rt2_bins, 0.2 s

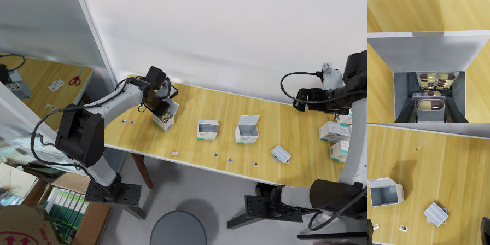R 276 -349 310, 46 2 -89, 1 -100 -2, 98. L 336 157 112, 30 -22 -93, -60 -80 -1, 25. Camera -156 41 862, 51 2 -86, 9 -100 2

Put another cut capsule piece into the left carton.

0 128 128 128 128 128 128 0 128 129 124 128 128 128 194
